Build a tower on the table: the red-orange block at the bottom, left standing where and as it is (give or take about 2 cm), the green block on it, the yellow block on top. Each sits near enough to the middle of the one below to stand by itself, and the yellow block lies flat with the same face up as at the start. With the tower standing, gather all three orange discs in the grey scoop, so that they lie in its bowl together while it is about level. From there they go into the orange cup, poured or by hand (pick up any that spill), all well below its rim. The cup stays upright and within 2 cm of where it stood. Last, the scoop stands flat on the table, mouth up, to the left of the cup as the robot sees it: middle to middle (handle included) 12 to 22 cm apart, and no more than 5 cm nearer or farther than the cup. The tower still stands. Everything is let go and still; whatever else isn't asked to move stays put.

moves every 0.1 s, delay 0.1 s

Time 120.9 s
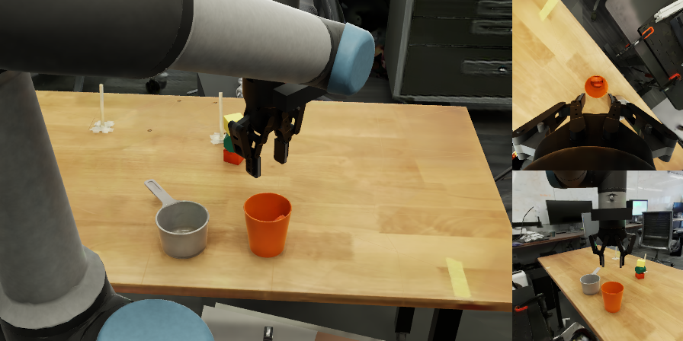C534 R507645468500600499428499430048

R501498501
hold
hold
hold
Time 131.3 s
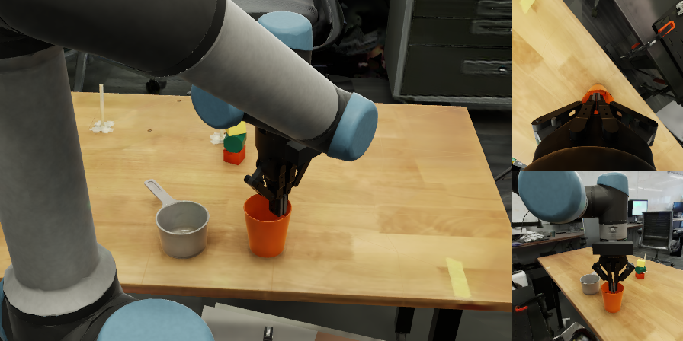C534 R512664465500600500428500430001

R499502499
R499502499
R499502499
hold
R500501500
hold
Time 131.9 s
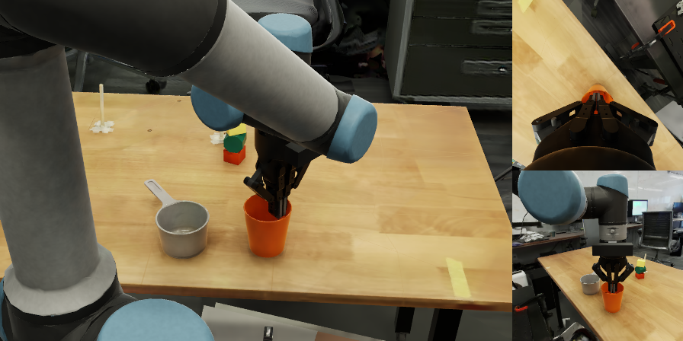C534 R512665464500600500428500430002

R500501500
hold
hold
R500501500
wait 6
R499500501
hold
R497500503
R496500504
R495500505
R495500506
R494500506
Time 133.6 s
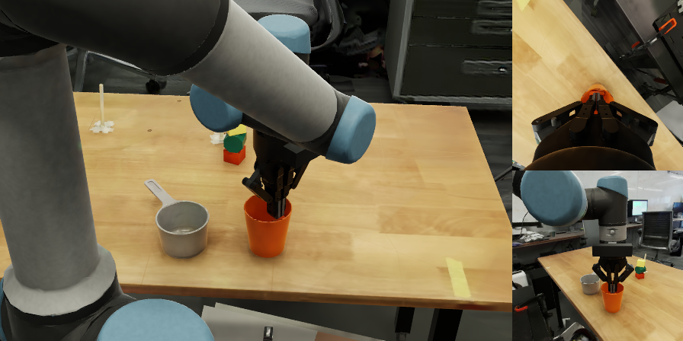C534 R511665465500600500428500430002

R494500506
R495500505
R495500505
R495500505
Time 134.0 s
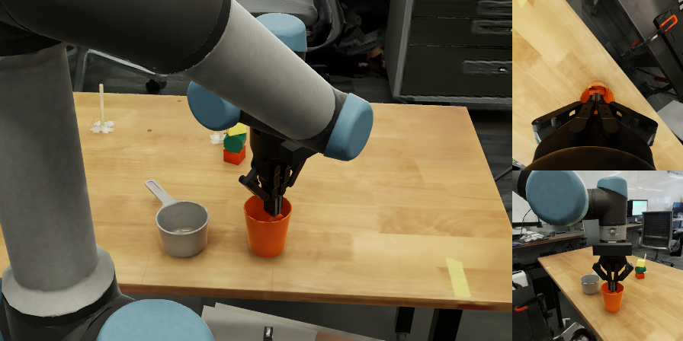C534 R510665466500600500428500430002

R496500505
R496500504
R496500504
R496500504
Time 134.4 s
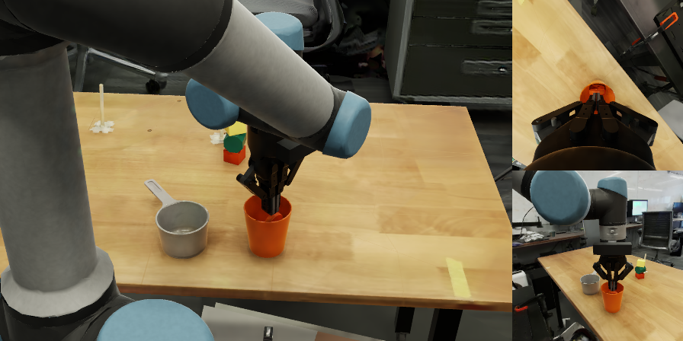C534 R509665467500600500428500430002

R496500504
R497500504
R497500504
R497500504
